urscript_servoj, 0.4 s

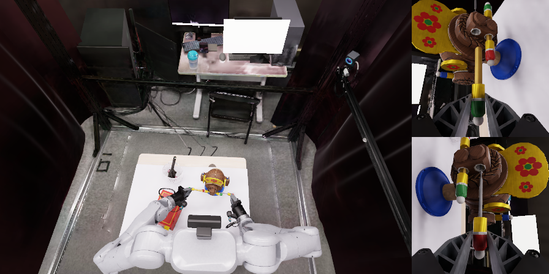R joints -67 -32 -7 -101 -14 28 -51, 345 -142 176, 91 35 -22, 25 -5 97, 16. L joints -76 42 118 -103 44 -11 -5, 375 108 178, 65 -63 -43, -49 9 -87, 16. Camera -105 -16 1518, 54 3 -84, 4 -100 -1
servoj([-1.1658, -0.5520, -0.1215, -1.7676, -0.2412, 0.4883, -0.8875]) # right
rq_move(201) # right
servoj([-1.3297, 0.7346, 2.0651, -1.8043, 0.7735, -0.1963, -0.0896]) # left
rq_move(203) # left

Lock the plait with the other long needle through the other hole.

rq_move(255) # right
servoj([-1.3610, 0.7525, 2.0724, -1.7811, 0.7701, -0.2038, -0.1050]) # left
rq_move(255) # left
